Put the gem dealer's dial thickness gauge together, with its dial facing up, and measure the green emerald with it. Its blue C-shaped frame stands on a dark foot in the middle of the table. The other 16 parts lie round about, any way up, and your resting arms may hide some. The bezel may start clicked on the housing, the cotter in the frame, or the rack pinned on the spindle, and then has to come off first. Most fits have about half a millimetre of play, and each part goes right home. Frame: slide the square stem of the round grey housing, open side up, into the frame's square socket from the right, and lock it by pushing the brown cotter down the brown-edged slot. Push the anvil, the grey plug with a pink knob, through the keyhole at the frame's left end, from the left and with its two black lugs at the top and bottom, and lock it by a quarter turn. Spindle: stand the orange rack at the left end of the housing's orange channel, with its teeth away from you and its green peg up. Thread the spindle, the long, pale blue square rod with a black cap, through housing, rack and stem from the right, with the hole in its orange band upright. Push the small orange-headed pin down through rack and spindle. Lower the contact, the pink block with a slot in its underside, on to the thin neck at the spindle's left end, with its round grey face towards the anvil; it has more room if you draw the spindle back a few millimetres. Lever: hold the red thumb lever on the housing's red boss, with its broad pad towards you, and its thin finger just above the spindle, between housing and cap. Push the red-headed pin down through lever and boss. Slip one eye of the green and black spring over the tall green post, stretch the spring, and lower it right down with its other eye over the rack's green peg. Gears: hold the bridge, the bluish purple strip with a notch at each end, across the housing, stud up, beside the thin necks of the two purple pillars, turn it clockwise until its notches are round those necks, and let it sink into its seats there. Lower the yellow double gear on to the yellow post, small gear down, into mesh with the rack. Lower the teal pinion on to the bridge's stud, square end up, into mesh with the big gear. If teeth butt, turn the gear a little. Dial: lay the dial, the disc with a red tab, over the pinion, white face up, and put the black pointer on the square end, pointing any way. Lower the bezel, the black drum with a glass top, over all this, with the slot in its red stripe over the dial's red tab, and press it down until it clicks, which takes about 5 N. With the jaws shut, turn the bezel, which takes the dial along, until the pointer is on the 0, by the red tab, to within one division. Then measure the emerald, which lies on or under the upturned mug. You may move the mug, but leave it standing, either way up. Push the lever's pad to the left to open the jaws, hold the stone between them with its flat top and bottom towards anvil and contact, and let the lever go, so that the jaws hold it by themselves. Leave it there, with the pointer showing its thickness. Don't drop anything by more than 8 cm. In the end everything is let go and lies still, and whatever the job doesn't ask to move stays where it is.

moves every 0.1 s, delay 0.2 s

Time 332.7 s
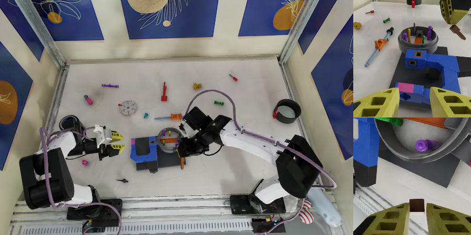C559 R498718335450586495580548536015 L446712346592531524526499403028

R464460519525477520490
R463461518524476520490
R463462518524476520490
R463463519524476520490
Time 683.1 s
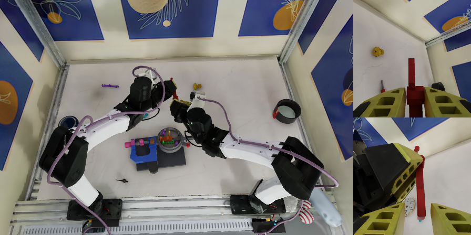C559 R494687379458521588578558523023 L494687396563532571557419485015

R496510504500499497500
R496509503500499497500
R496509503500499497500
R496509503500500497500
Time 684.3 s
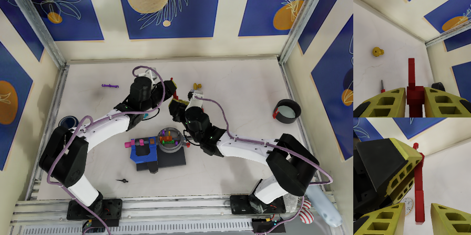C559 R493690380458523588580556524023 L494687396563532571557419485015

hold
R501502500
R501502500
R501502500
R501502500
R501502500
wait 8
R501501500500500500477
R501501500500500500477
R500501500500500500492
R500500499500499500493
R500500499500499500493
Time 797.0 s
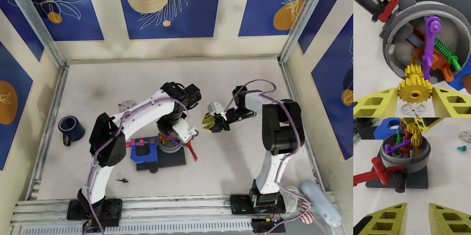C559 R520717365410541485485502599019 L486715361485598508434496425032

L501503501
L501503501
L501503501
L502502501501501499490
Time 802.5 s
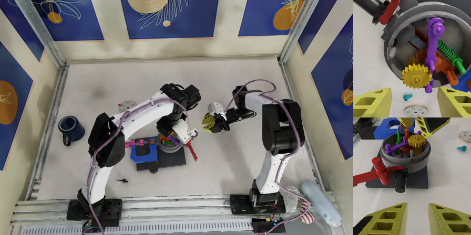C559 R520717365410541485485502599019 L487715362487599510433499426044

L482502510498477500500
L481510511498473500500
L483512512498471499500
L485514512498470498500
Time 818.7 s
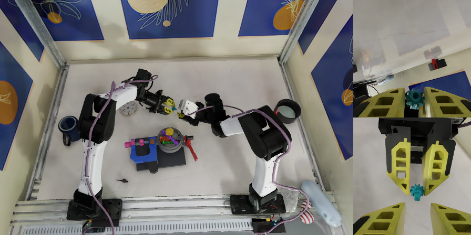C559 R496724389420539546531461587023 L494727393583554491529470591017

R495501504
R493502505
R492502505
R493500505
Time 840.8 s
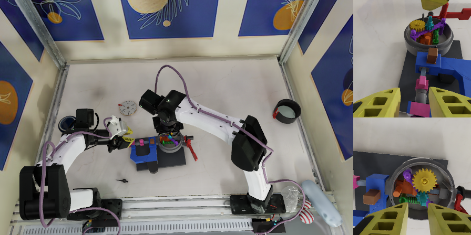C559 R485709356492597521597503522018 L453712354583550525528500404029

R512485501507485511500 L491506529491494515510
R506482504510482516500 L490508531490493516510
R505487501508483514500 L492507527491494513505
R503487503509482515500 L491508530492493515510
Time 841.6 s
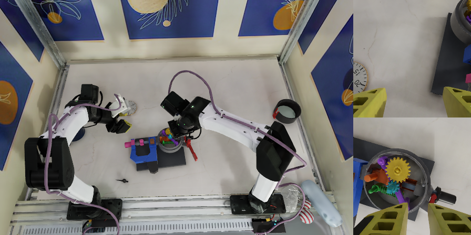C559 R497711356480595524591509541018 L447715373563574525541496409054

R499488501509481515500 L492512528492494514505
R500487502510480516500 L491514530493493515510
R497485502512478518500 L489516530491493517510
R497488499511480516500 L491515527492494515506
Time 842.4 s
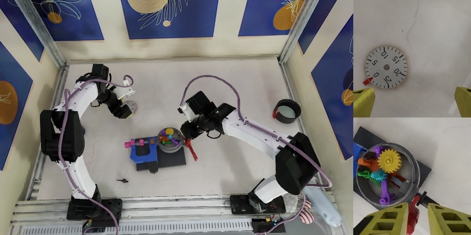C559 R504712358457587525574519564018 L440721393538590520552497415080

R496484498513478517500 L489528524491493516510
R497485497513479517500 L490528525492493516506
R501486498514477518500 L494522515494495512500
R501485497515474520500 L497515502495497508500
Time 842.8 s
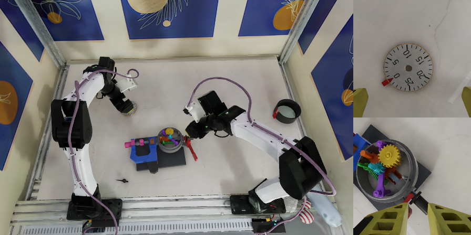C559 R507712358447582523565522573018 L437726402526595517557499418092

R503485497517472521500 L499507498497499505500
R503485495518471522500 L500506500498499504500
R502486493518470523500 L501505501498500503500
R502488492518469523500 L502505501499500503500
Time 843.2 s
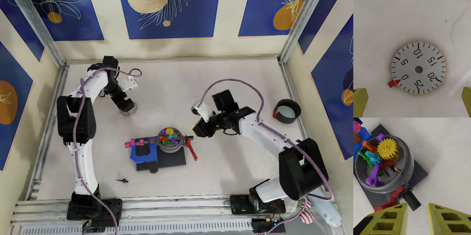C559 R512714360434573518549524584018 L436730405518597514560500420092

R503492491517469522500 L503505501
R504496489516469522500 L502506500
R504495487515471521500 L501505500
R503490487514474520500 L499502501
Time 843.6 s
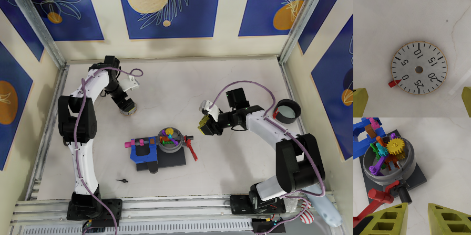C559 R516714362421560510527520594018 L436730405516598514560501420092

R501485488514477519500
R498483488511483516500 L500498502
R498485487508485515500
R500487488506486515500
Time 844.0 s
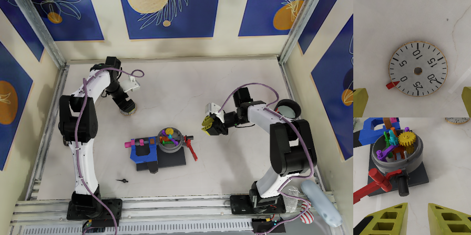C559 R520716362414550499506511599018 L436732405515598513560501420092

R502489491505486516500
R504490490505487516500
R501488487504490514500
R499485487502493512500
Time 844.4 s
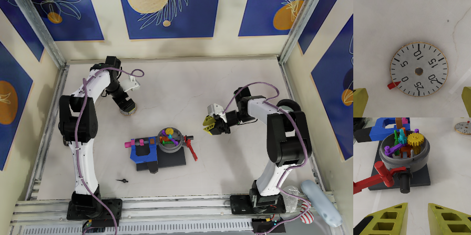C559 R521716363412546492494506600018 L436731406516598513560501420092

R497483488501496511500
R496484492500498510500
R496486493498499510500
R496486494498500509500
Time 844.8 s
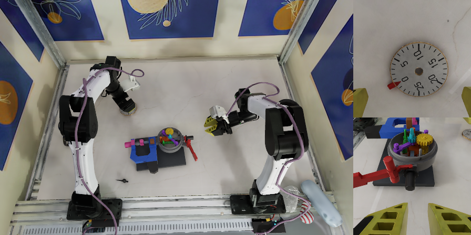C559 R522717361411543486485501599018 L436731406516598513560501420092

R497488495498500508500
R497491497498500506500
R498493498499500504500
R499496499
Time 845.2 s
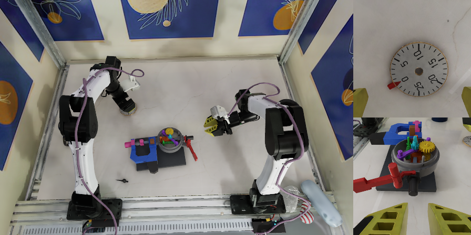C559 R521714360409538485484501599018 L436731406516598513560501420092

hold
hold
hold
hold
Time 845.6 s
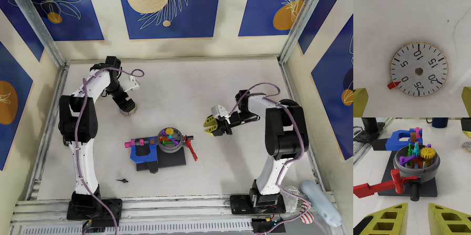C559 R521713359408535485484502599018 L436731406516598513560501420092

L501505500
L503511499500500498500
L503516498
L503520495498500498500
L503518495498500498500
L504517497
L504516497
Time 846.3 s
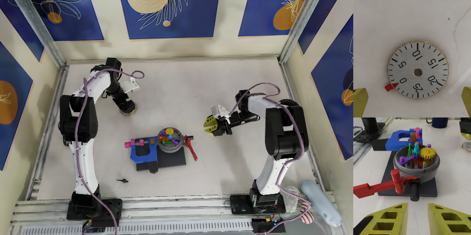C559 R521713359407535485484502599018 L436734405515598513560501420092

L504515497
L505516496
L505516496498500498500
L505516495
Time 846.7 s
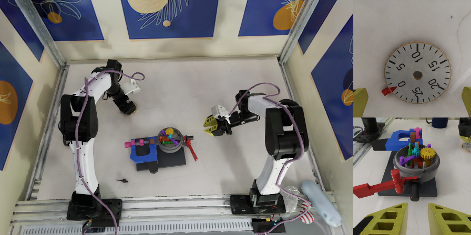C559 R521713359407535485484502599018 L436736405515598512560501420092

L505514496
L505511496
L505509496
L505508496
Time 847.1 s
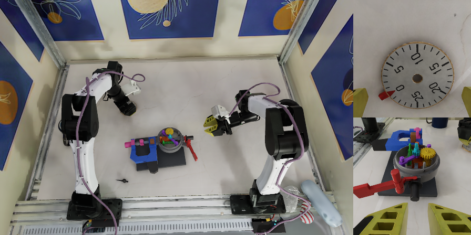C559 R521713359407535485484502599018 L436738405515598512560500420092

L505508495
L505508495
L504507496
L503504498
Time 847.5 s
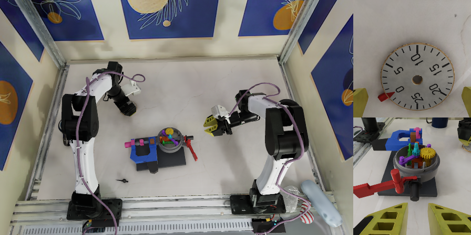C559 R521713359408535485484501599018 L436739405516598511560500420092

L503502500
L502501500
hold
hold
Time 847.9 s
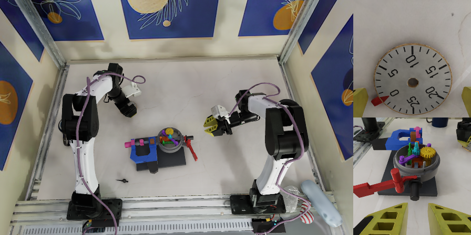C559 R521713359408535485484501599018 L437740404517598511560498420092

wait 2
L500502501
L500504503
L500505503501500500500
L501505504
L501503504
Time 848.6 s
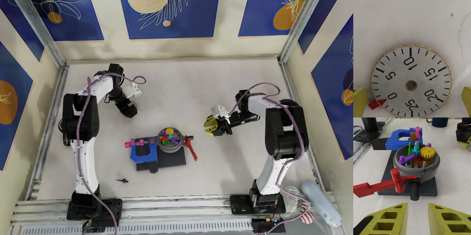C559 R521713359408535485484501599018 L437742404517598510560498420092

L501504502
L500504500
L500503500
L500503498
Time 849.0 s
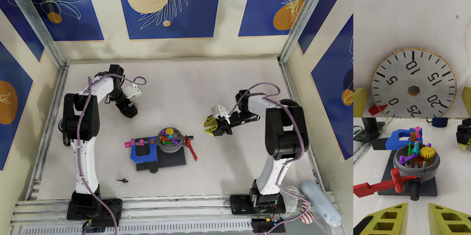C559 R521713359408535485484501599018 L437743405517598512560499420092

L500503498
L500503498
L500503498
L500503498
L500503498
L500503498
L500503498
L500503498
L500503498
L500503498
L500502498499500500460
L500502498499500500460
L502484495499500501460
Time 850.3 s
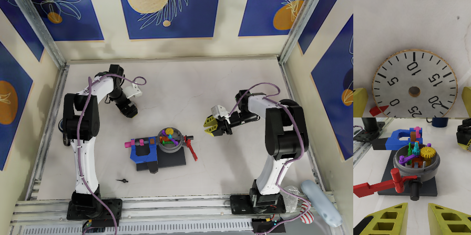C559 R521713359408535485484501599018 L438743405518598512560499420087

L505468491498499501460
L519456479499495501460
L531444466499491501490
L534440464501489501490
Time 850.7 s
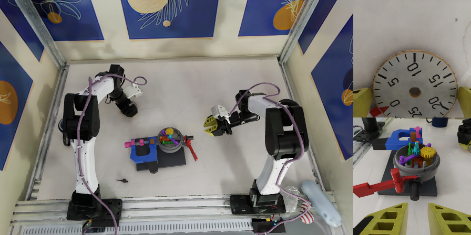C559 R521713359408535485484501599018 L439742404518598511561498420083

L530442467503488501490
L521451472503486502490
L508465480501488503490
L509467480501488503490
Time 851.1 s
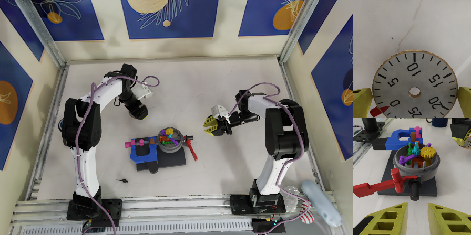C559 R521713359408535485484501599018 L453731393519598510565496424083

L512466478502488503490
L517460473503488503490
L513461479504490502490
L513462480504489502490
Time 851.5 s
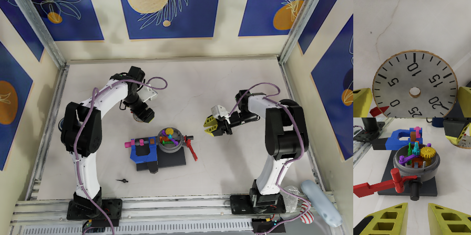C559 R521713359408535485484501599018 L459727386516598509572495430083

L512465478503488502490
L515465473502487503490
L511468478503490502490
L511467478504489502490
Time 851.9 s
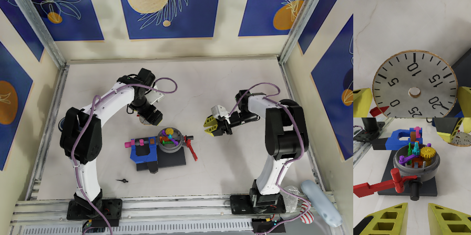C559 R521713359408535485484501599018 L466722380515598510576495435083

L511466478504487502490
L515465473504486503490
L511468478504489502490
L511467481505489501490
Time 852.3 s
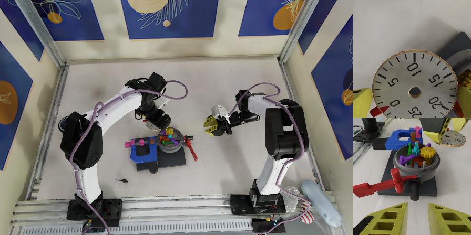C559 R521713359408535485484501599018 L475718370513599510581495442083

L509465486506488501490
L511465485505489500490
L512464487506491500490
L514466485504493497490
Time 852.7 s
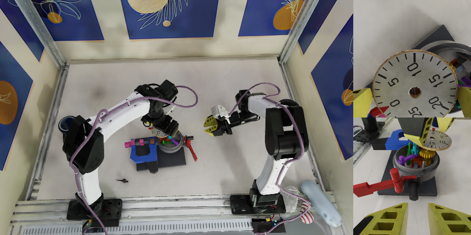C559 R521713359408535485484501599018 L480716363510599508585496448083

L514468484502496495490
L517473483501498493490
L519476482500499492490
L521478481499501492490
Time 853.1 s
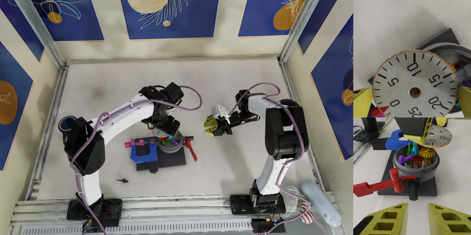C559 R521713359408535485484501599018 L480714362501599516590506457083

L522481480499502491490
L524483478498502490490
L525486477497503490490
L525487476496503490490
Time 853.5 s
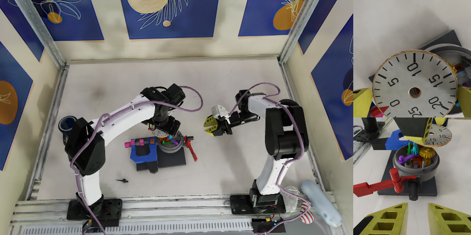C559 R521713359408535485484501599018 L480714362498598518592509461083

L524487475495504490490
L524487476495505489490
L524487476495505489490
L524488476495506489490
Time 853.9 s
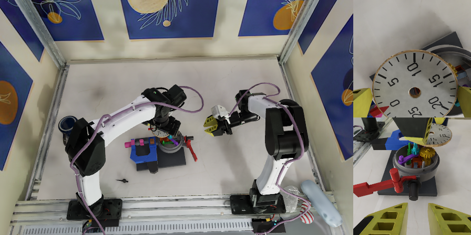C559 R521713359408535485484501599018 L480714362497598520593510464083

L524487476495506489490
L524487476494507489490
L525487476494507489490
L525487476494507489490
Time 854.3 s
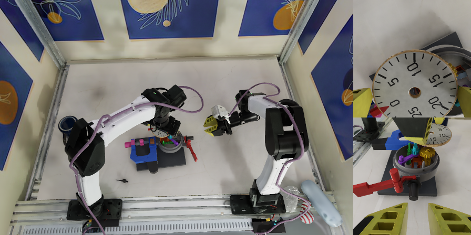C559 R521713359408535485484501599018 L480714362497598520593510464083

L525488476494507489490
L524487476494507489490
L525487476494507489490
L525487476494507489490
L525487476494507489490
L500500500500500500490
hold
L502499499
L503497499
L503497499
L503497499
L502493500
L501490501
L501484501499502497490
L502479502498503494490
L503473502497506490490
L503468502496508487490
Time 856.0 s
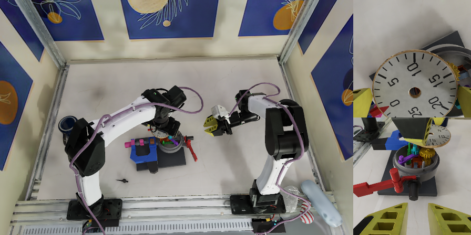C559 R521713359408535485484501599018 L479714362496598520593511464083

L502471501497507489490
L500473500500505492490
L496475503503503495490
L495475504504502497490
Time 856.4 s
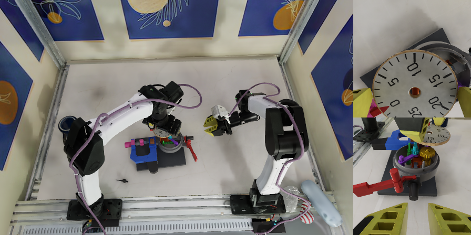C559 R521713359408535485484501599018 L482713361506599512592499460083

L494475505505502498490
L493475506505501498490
L494477506505501498490
L495484505504500499490
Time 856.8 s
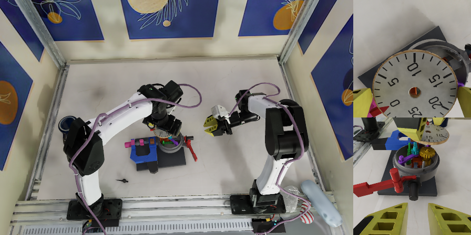C559 R521713359408535485484501599018 L482711360508599511591497458083

L497493502
hold
L499503501
L500503502
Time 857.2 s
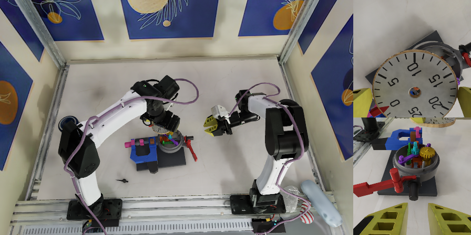C559 R521713359408535485484501599018 L481705361511598515591496458083

L500503502
L500503502
L500503502
L500503502
L501503501
L501503501
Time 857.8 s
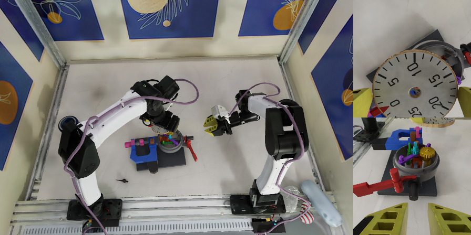C559 R521713359408535485484501599018 L481706361510598515591497458083

L501503500
L505502496
L510502491
L512502489
L514502488
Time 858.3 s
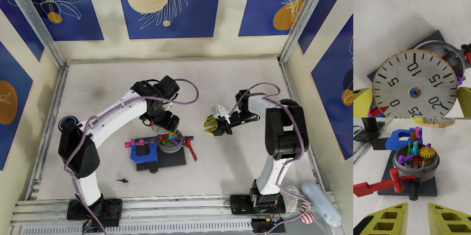C559 R521713359408535485484501599018 L481706361510598515591498458083

L512502489
L508502494
L507502495498498500490
L508502494
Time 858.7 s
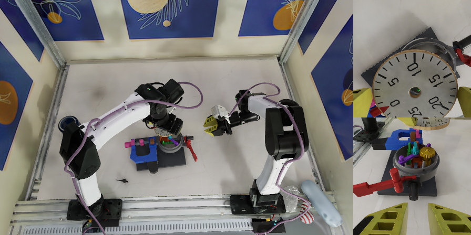C559 R521713359408535485484501599018 L484706358510598515590498456083

L510502492
L510502489
L507502491
L504502494
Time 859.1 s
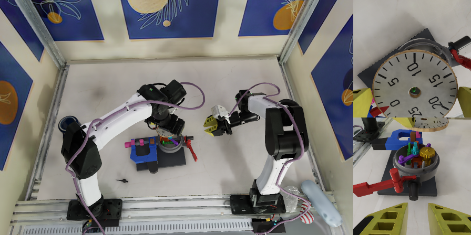C559 R521713359408535485484501599018 L486705358510598515590497457083

L502502496
L502502496
L502502496
L502502496
